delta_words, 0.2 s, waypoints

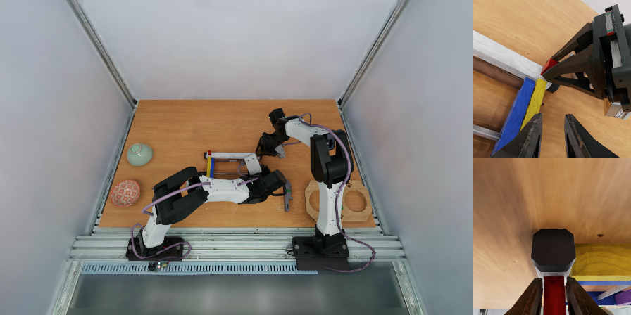R 99 818 506, -52 85 0, 0 -1 -100, 19. L 92 772 414, 8 49 87, 86 -47 19, 19. Camera 858, 0 86 51, 100 0 0

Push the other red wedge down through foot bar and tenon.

R right 2 up 32 tipaway 1 ccw 1 tipright 1 close 1 L right 1 tipaway 0 close 1
